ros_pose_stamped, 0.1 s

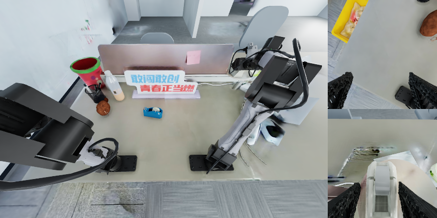R 533 -482 197, 83 -1 -56, 0 -100 2, 61. L 97 473 192, 29 16 -94, 48 -88 0, 92. Camera -77 -4 558, 59 0 -81, -1 -100 0
right_pose: {position: {x: 0.5330, y: -0.4815, z: 0.1971}, orientation: {x: 0.884, y: 0.003, z: 0.467, w: 0.008}}
right_gripper: {position: 0.0609}
left_pose: {position: {x: 0.0975, y: 0.4732, z: 0.1921}, orientation: {x: -0.955, y: -0.244, z: -0.164, w: 0.043}}
left_gripper: {position: 0.0923}

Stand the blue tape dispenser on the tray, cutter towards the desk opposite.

right_pose: {position: {x: 0.5251, y: -0.4847, z: 0.2099}, orientation: {x: 0.887, y: 0.000, z: 0.462, w: 0.007}}
right_gripper: {position: 0.0620}
left_pose: {position: {x: 0.0975, y: 0.4733, z: 0.1923}, orientation: {x: -0.955, y: -0.244, z: -0.164, w: 0.043}}
left_gripper: {position: 0.0932}
